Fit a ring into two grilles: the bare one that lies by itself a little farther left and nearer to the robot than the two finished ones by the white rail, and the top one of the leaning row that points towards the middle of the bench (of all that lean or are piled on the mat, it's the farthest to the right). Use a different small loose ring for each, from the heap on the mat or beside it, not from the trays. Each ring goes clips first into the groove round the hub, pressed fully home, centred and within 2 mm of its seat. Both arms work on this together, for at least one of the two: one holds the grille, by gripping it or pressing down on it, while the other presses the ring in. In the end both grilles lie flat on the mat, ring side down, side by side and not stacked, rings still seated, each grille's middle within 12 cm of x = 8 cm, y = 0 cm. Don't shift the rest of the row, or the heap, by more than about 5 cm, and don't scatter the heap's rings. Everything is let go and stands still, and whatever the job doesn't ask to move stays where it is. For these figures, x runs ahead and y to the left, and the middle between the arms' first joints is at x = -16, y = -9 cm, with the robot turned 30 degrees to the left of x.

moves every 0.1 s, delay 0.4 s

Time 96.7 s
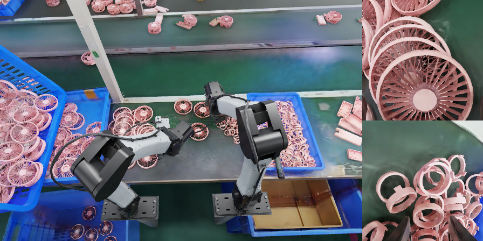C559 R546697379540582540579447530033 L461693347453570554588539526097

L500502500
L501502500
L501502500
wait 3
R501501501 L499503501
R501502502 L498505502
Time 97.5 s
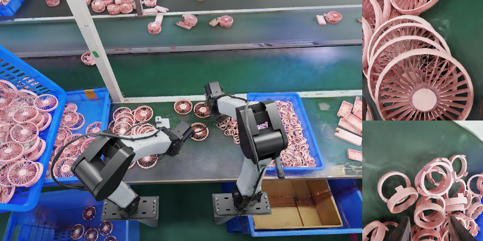C559 R546697379539583540579447531033 L461694347453570554588540526097

R502504502 L497506503
R502505503 L496508502
R501505502 L497506502
R500504501 L499504501
R500503501
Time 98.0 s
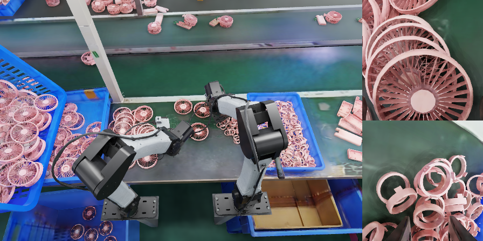C559 R546697379539583541580447530033 L461694348453570554588540526097

R500502500
R500503500
R500503500
R500502500 L499501499
R500502500
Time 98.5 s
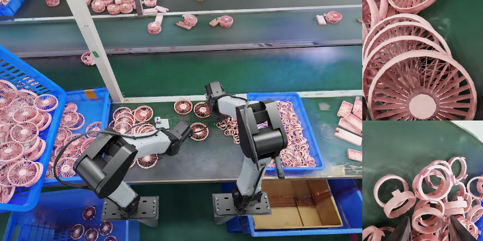C559 R546698380539583541580447530033 L460696348453570554588539526097

R500502500
R500502500
R500502500
R500502500
hold
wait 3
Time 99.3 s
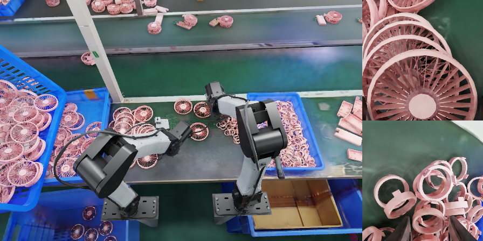C559 R546698380539583540579447530033 L460696348453570553588540525097

hold
R500500501501500500488 L499500500500500500483
R500500501501500500488 L499500500500500500483
R500500500501500500493 L500500500501500500490
R500500499500500500495 L500499500501499500493
R500500499500500500495 L500499500501499500493
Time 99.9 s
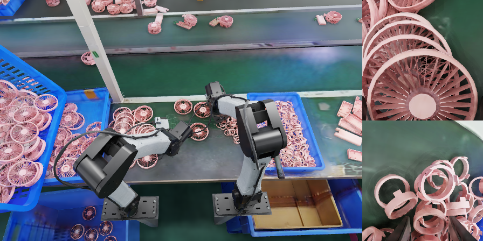C559 R546698380539583540579447530028 L460696348453570553588540525090

R500500499500500500495 L500499500501499500493
R500500499500500500505
hold
R500491502 L506488498
R500483505 L513476496
R499471505 L521468494500500499490
R498461505 L526463493500500498490
R497457502 L530473488496501494490
R497454500 L533484483491503491490
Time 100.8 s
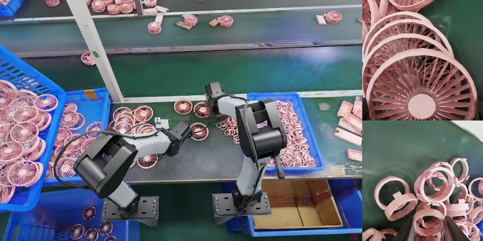C559 R546698380539583541579447530026 L460696347453570553588540525088

R497460499 L528493484490503492490
R499465494501502502500 L531499483488504490490
R500470488500504504500 L536502483487505489490
R500473487500504504500 L536503484488505489490
R501476482499508508500 L541502484487505488490
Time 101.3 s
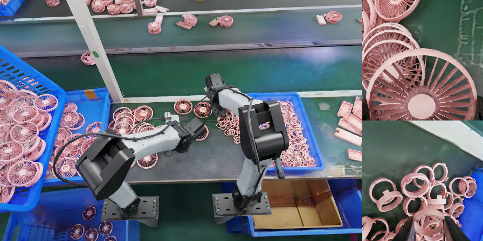C559 R546687382539583540579448531026 L474686345461576552592534519088

R504480476498511510500 L543502483486506487490
R505483475498512511500 L540501484488505487490
R505485472497513512500 L542501483487506487490
R504487470497513513500 L544502482486507486490
R503488471497512512500 L542501485487506487490
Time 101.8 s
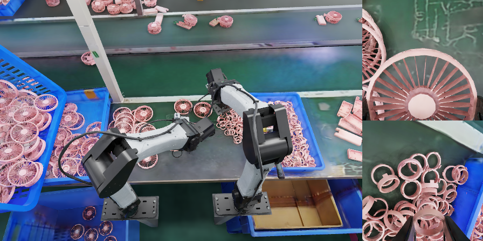C559 R546683378538586535582452530026 L486688341474586544596525509088

R504490466496513513500 L540507485488506488490
R504492460494515515500 L538512487490506488490
R506495454492517517500 L530522491493505490490
R505495452491518518500 L522529495496504492490
R500495464494512513500 L514522497498503495490
